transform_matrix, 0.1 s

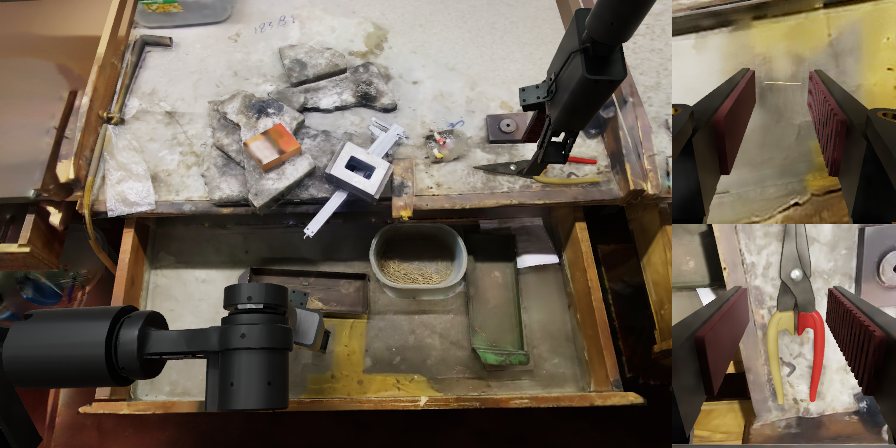R 656 -269 63, 6 0 -100, 100 -4 6, 47. L 407 70 -110, 13 2 -99, -18 -98 -4, 33. Camera 232 -34 656, 45 7 -89, 6 -100 -4
right matrix: 0.036 0.998 0.059 0.656 0.999 -0.036 -0.001 -0.269 0.001 0.059 -0.998 0.063; gripper: 0.047
left matrix: 0.974 -0.184 0.133 0.407 -0.188 -0.982 0.016 0.070 0.128 -0.041 -0.991 -0.110; gripper: 0.033

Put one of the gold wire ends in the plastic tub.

right matrix: 0.034 0.998 0.059 0.656 0.999 -0.034 -0.001 -0.269 0.001 0.059 -0.998 0.064; gripper: 0.048
left matrix: 0.973 -0.193 0.128 0.406 -0.195 -0.981 0.002 0.070 0.125 -0.027 -0.992 -0.122; gripper: 0.034
